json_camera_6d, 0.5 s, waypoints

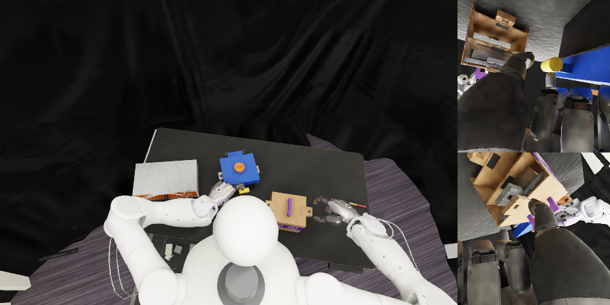R 384 255 1092, -59 30 75, -16 87 -47, 55, tips -47 -66 205, -45 -133 203, -23 -72 106, -6 -78 95, 15 -80 89. L 57 195 1178, 60 20 77, 21 -97 9, 32, tips -46 78 199, -43 121 199, -18 76 104, 0 81 93, 21 83 87. Camera 1243, 0 -48 -88
{"right": {"position": [0.384, 0.255, 1.092], "rotation": [0.793, 0.399, 0.461, -0.160, 0.866, -0.474], "gripper": 0.055, "thumb": [-0.047, -0.066, 0.205], "index": [-0.045, -0.133, 0.203], "middle": [-0.023, -0.072, 0.106], "ring": [-0.006, -0.078, 0.095], "little": [0.015, -0.080, 0.089]}, "left": {"position": [0.057, 0.195, 1.178], "rotation": [-0.770, -0.110, 0.629, 0.209, -0.974, 0.086], "gripper": 0.032, "thumb": [-0.046, 0.078, 0.199], "index": [-0.043, 0.121, 0.199], "middle": [-0.018, 0.076, 0.104], "ring": [0.000, 0.081, 0.093], "little": [0.021, 0.083, 0.087]}}

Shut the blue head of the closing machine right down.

{"right": {"position": [0.384, 0.255, 1.092], "rotation": [0.792, 0.398, 0.462, -0.158, 0.866, -0.474], "gripper": 0.057, "thumb": [-0.047, -0.066, 0.205], "index": [-0.045, -0.133, 0.203], "middle": [-0.023, -0.072, 0.106], "ring": [-0.006, -0.078, 0.095], "little": [0.015, -0.080, 0.089]}, "left": {"position": [0.057, 0.190, 1.167], "rotation": [-0.768, -0.107, 0.632, 0.208, -0.974, 0.089], "gripper": 0.000, "thumb": [-0.037, 0.096, 0.191], "index": [-0.037, 0.102, 0.192], "middle": [-0.018, 0.076, 0.104], "ring": [0.000, 0.081, 0.093], "little": [0.021, 0.083, 0.087]}}
